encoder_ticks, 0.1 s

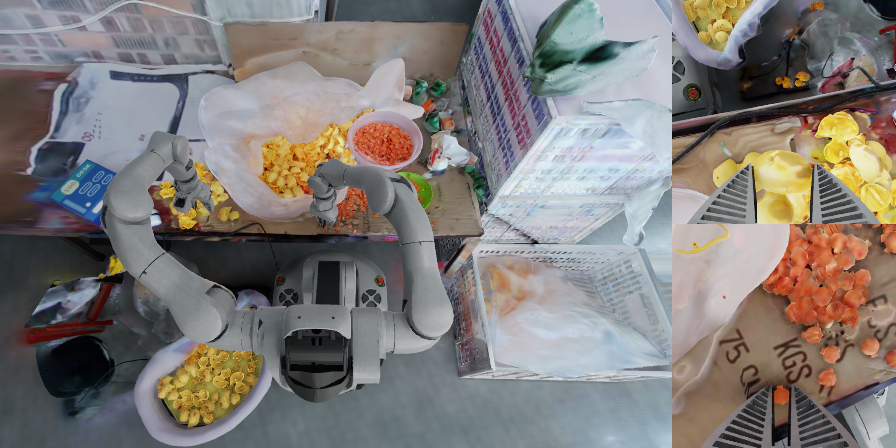R joints 21 6 -147 -67 -144 -15 -48, 508 14 1, -2 -1 -100, -43 -90 1, 14. L joints -41 50 150 -75 68 -65 1, 514 474 120, 7 12 -99, 18 97 13, 54. Camera -143 -42 1268, 46 1 -89, 2 -100 0
2286,2112,374,1289,412,1880,1496,14,1581,2612,3758,1193,2819,1313,2065,54

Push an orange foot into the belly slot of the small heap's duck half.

2288,2109,376,1286,415,1876,1497,22,1581,2612,3758,1193,2819,1313,2065,42
